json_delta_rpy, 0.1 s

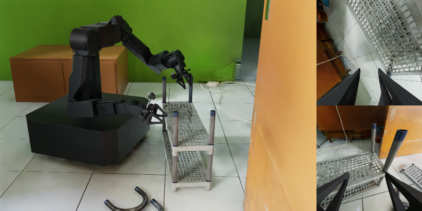R 453 -242 354, 95 9 -29, 10 -100 0, 84. L 461 184 403, 50 -10 -86, -84 19 -51, 43. Camera 946 -1666 972, -32 88 -34, 94 34 0

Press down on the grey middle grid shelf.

{"right": {"position": {"x": 1.0, "y": -1.6, "z": 0.6}, "rotation": {"roll": 0.5, "pitch": -1.2, "yaw": 0.9}, "grip": 0.76}, "left": {"position": {"x": 4.2, "y": -9.4, "z": -0.2}, "rotation": {"roll": 0.3, "pitch": 0.6, "yaw": -1.7}, "grip": 0.34}}
